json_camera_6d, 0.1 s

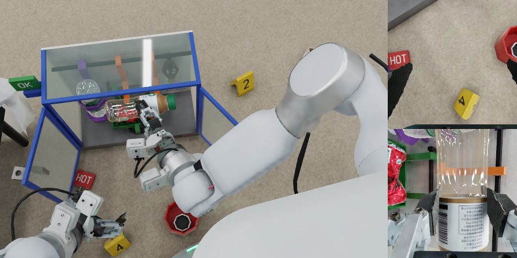R -139 -53 991, -49 -63 60, -6 -67 -74, 45. L -211 186 967, 26 -19 95, 89 43 -16, 100. Camera 1172, 0 -35 -94
{"right": {"position": [-0.139, -0.053, 0.991], "rotation": [-0.869, 0.399, -0.292, -0.058, -0.669, -0.741], "gripper": 0.045}, "left": {"position": [-0.211, 0.186, 0.967], "rotation": [0.373, -0.885, -0.279, 0.890, 0.426, -0.160], "gripper": 0.100}}

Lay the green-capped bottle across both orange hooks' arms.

{"right": {"position": [-0.142, -0.074, 1.001], "rotation": [-0.869, 0.398, -0.295, -0.055, -0.670, -0.740], "gripper": 0.000}, "left": {"position": [-0.210, 0.186, 0.967], "rotation": [0.373, -0.885, -0.279, 0.890, 0.426, -0.161], "gripper": 0.101}}
